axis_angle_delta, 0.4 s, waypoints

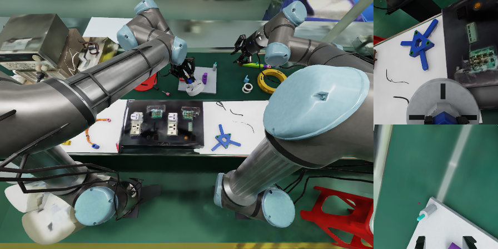R 698 -253 190, 33 35 -88, -84 -32 -44, 41. L 524 -12 218, -33 -52 -79, 8 82 -57, 27. Camera 76 1 753, 38 0 -93, 1 -100 0

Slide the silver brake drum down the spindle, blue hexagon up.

right position: 11.8 -13.8 -8.9; rotation: -0.30 0.60 -0.74 31.8; gripper: 4.0
left position: 0.0 0.0 0.0; rotation: 0.84 0.51 -0.19 0.1; gripper: 0.0
